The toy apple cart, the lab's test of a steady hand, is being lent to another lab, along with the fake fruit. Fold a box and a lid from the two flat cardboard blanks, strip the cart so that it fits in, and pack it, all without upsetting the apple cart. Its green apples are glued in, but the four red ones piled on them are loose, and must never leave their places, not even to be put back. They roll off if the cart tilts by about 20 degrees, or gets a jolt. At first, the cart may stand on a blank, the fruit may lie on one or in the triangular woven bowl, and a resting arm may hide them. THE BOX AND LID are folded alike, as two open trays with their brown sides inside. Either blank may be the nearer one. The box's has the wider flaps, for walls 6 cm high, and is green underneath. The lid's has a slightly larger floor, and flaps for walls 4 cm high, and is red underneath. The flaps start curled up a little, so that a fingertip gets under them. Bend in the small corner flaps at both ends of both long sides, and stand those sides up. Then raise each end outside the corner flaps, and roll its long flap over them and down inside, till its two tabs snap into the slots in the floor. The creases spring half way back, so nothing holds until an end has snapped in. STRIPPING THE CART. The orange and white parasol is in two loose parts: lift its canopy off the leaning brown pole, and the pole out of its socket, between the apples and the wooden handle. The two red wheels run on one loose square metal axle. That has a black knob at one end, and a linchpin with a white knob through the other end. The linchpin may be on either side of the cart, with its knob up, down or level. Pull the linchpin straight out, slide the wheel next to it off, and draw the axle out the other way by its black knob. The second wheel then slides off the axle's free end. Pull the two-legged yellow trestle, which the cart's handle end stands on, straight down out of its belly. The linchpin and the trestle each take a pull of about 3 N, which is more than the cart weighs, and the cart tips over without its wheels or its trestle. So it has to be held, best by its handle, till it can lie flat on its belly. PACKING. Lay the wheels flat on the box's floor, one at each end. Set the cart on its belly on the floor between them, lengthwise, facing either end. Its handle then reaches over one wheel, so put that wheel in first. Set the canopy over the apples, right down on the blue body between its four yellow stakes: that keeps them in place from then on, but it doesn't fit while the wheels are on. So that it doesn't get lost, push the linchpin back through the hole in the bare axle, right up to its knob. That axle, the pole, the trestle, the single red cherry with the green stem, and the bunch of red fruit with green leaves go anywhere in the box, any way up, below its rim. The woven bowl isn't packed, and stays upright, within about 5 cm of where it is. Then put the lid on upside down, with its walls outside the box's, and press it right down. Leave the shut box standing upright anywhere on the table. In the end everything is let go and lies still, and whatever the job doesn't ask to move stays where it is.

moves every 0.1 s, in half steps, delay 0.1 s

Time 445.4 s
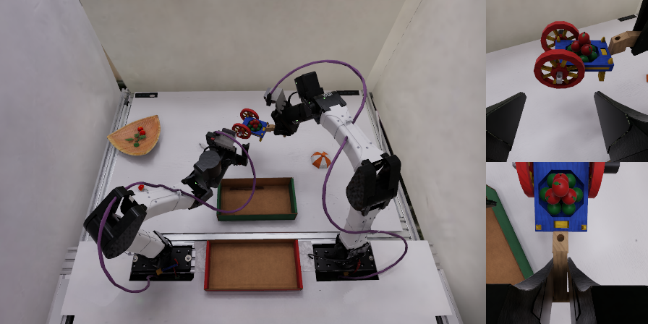C559 R526688394433570526538502592014 L495687386539501592592502461087

hold
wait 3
L507482514505500496500
L516462530508500491500
L519462540508500491500
L525458546511500491500
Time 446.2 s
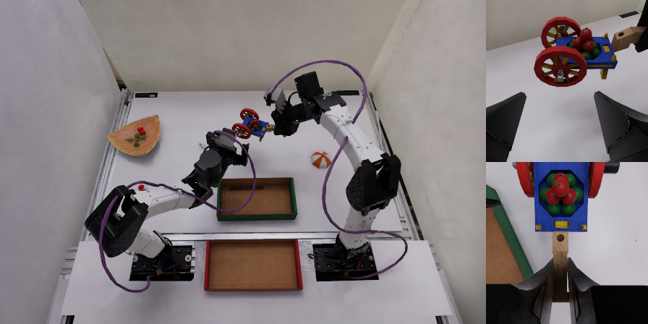C559 R526688394433570526538502592014 L495689389539503592592503461087

L526460544511502491500
L525464541510502490500
L523464537510502490500
L520460531510502490500
L517458521511502491500
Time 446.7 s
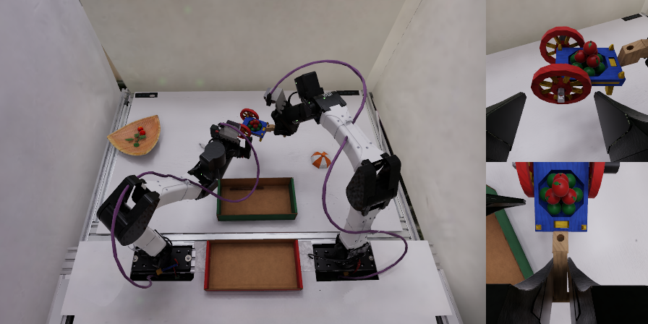C559 R526688394433570526538502592014 L498689395539502592592503461087

L514458515511502491500
L512460511510502490500
L510462510508500491500
L509470508507500493500
L507476507506500495500
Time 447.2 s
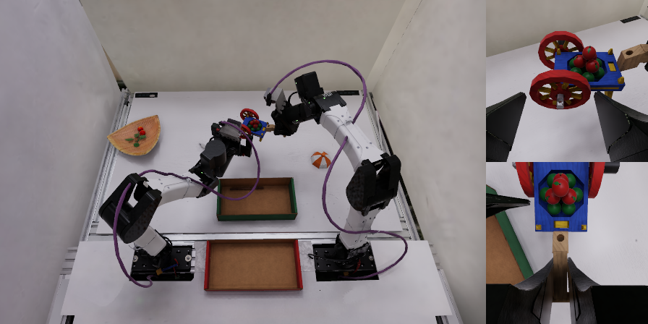C559 R526688394433570526538502592014 L498689396540502592592502460087

L505482506505500496500
L505488503504500498500
L503494502501500498500
L503500502
L502502501500500500500
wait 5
L504492505501500498500
L507482507505500496500
L507480507505500496493
L505478506505500496493
L505476506506500495495
L505472506506500495500
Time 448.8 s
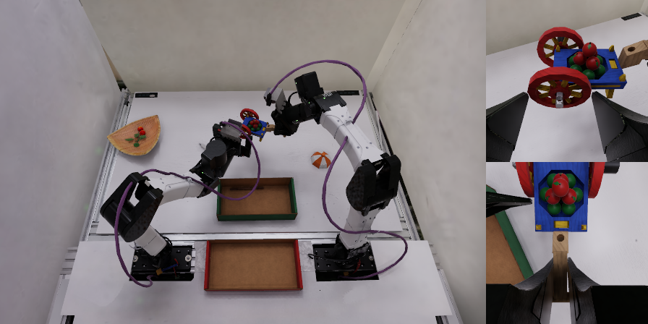C559 R526688394433570526538502592014 L498690396539503592592503460081

L505474506506500495500
L505474506506500495500
L505474506506500495494
L505474506506500495494
L505474506506500495495
L505472506506500495500
L504474505506500495500
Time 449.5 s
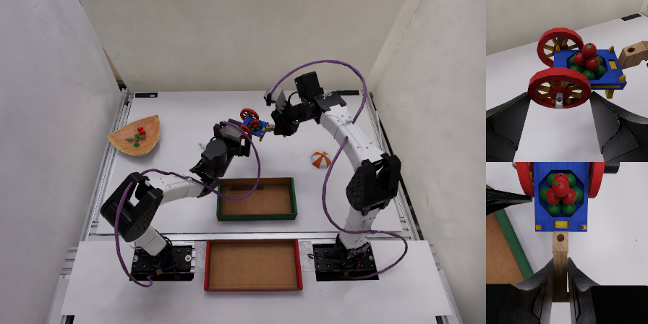C559 R526688394433570526538502592014 L499689396540502592592502460075

L503482502
L500496500501500498487
L498504499499500502487
L497510498498500503491
L498510496498500503492
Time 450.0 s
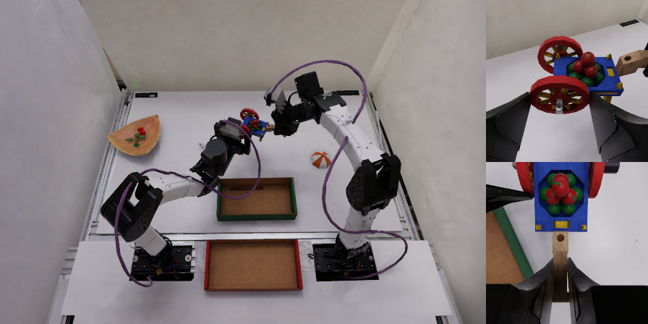C559 R526688394433570526538502592014 L499687397540500592592502460071

L498510496498500503492
L497510498
L497510498
L498510496
L497510498
L498510496
L498510496
L498510496
L497510498
L497510498
L497510498
L498510496
L497510498
L497510498
L494484491504500498490
L494458484511500491490
L490462476510498492490
L483464469508496491490
L479474459506496495490
L477478455505496496490
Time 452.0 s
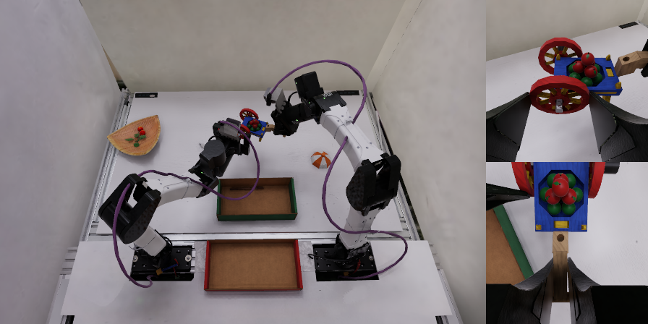C559 R526688394432569526537502593014 L498686395540499592592501460071

R503502499 L474484446502496497490
R504502501 L469488438
R504502501 L467490431
R504502501 L467492431
R504502501 L469504435
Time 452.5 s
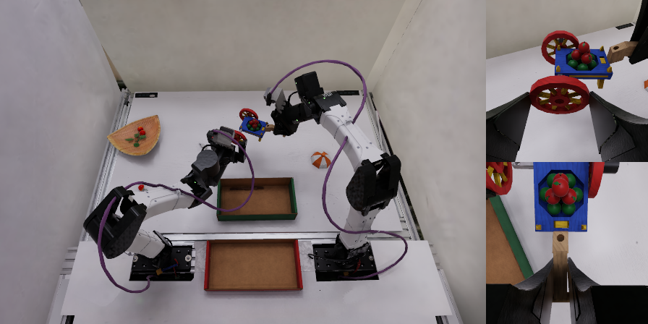C559 R526688394432569526537502593014 L494683385540496592592500460071

R503502499 L469514438496496502490
L482512442487506523490
L493504442479514541490
L496512442471522560490
L502524441465526573490
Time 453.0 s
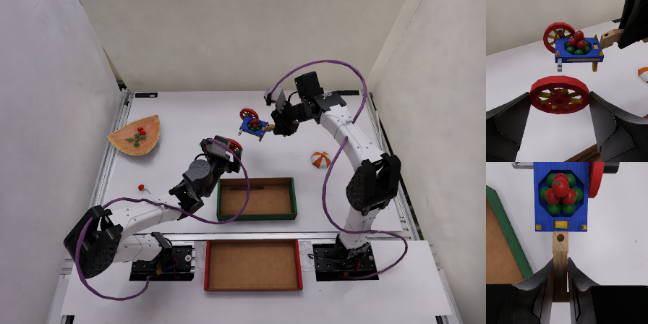C559 R526688394433569526538501593014 L491679376543502590590507457071

L503564439457532584490
L501602435449534593490
L498610431448538595490
L495606429447540592490
L491594424449542586490
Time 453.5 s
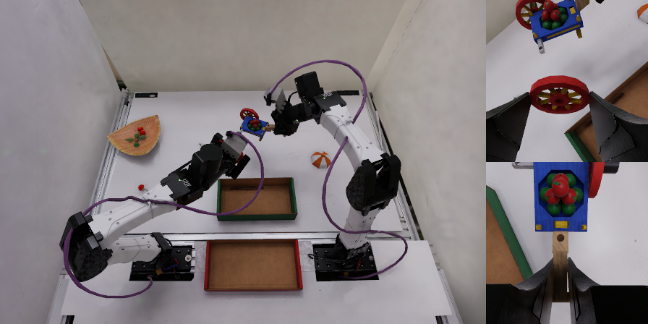C559 R526688394433569527538501592014 L494686368549542576572531437071

L487582423451544583490
L484576421452546578490
L481574422450546577490
L478574422448546573490
L477572424447546571490
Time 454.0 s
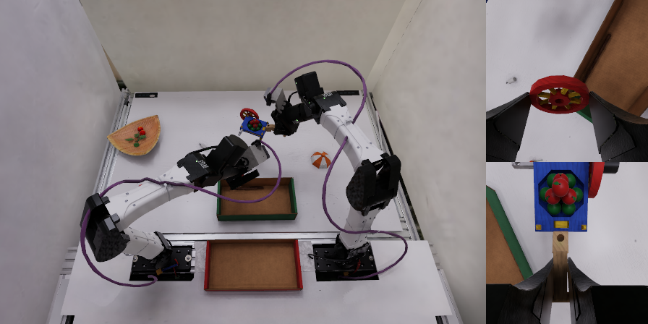C559 R526688394433569527538501592014 L496696359539578549539534414071

L473572429447544568490
L471570432443542566490
L467570441443540563490
L463568448440538560490
L460560451454528546490
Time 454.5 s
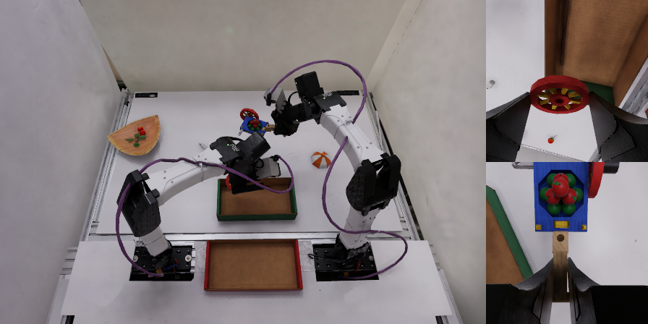C559 R526688394433569526538501592014 L497710354516597516509515401071

L459552453467520531490
L459528460479510520490
L465512466487506513490
L469504471489504512490
L470504473489502512490
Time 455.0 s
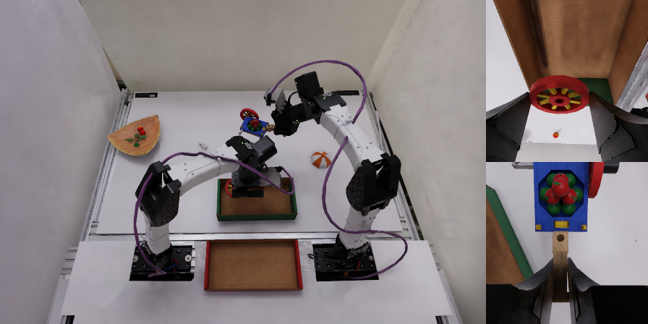C559 R526688394433570526538501592014 L495715351508600505500505400071

L465504469488502514490
L460504466487502515490
L460504466487502515490
L460504466487502515490
L462504467487502515490
L463502470488502514490
L463502470488502514490
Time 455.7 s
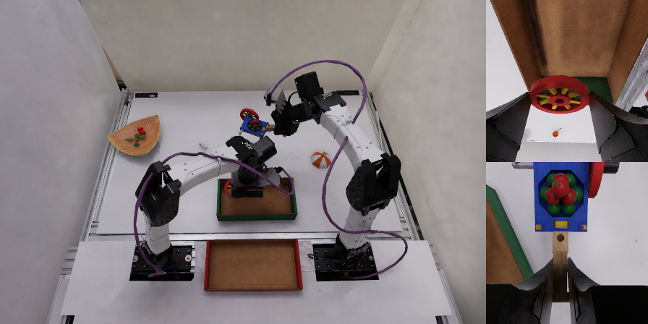C559 R526688394433570526538502592014 L495715351507600505500505400071

L464502471488502514490
L465502469488502514490
L465502469488502514490
L465502469488502514490
L466502472489502512490
L466502472489502512490
L466502472489502512490
L467502470489502512490
L467502470489502512490
L471500475490502510490
L476498479492502509490
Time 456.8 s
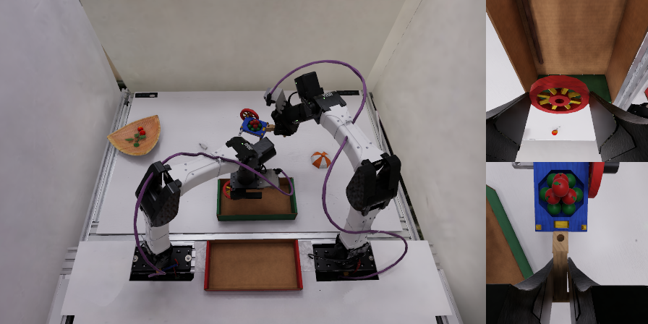C559 R526688394433570526538502592014 L493716350504600503500503400071

L476498479492502509490
L477498480493500507490
L477498480493500507490
L477498480493500507490
L477498480494500508490
L477498480494500508490
L480496484494500508490
L483494486496500507490
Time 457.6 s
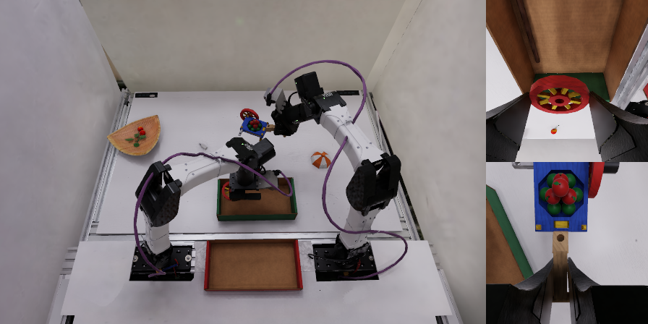C559 R526688394433570526538502592014 L492717349503600502499502400071

L485494487497500505490
L486494488
L488494489
L488494489
L488494489
L488494489
L488494489
L488494489
L491494492
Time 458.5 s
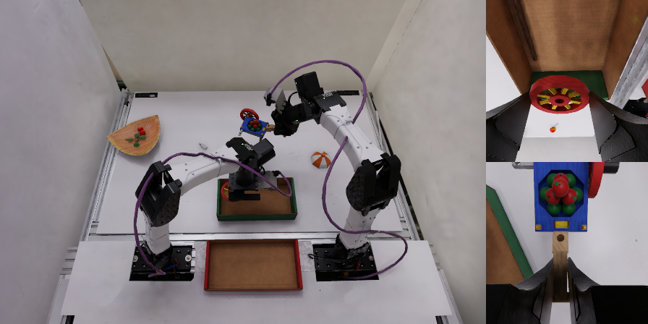C559 R526688394433570526538502592014 L491716348501600500499500400071

L495494494
L496494495
L498494496
L498494496
L498494496
L499494497
L499494497
L508518496502500497490
L515542496503498495490
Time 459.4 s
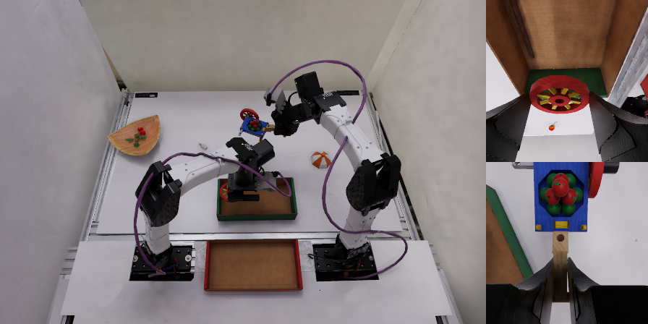C559 R526688394433570526538502592014 L490717347500600499499499400071

L516562494503498495490
L523566499504496493490
L527550504506498492490
L529554503504498491490
L527562504503498492490
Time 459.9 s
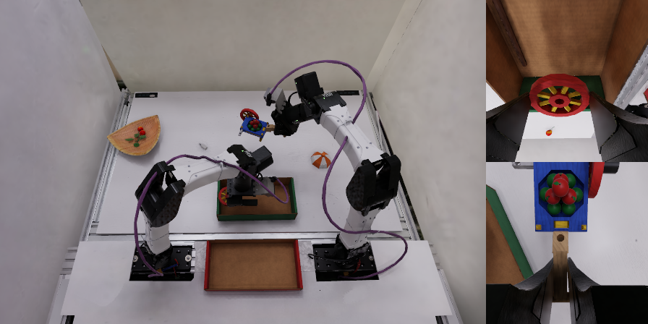C559 R526688394433570526538502592014 L489724346499600500500500400072

L527566504503498492490
L527562504502498494490
L527560504500498493490
L522556503
L519542501
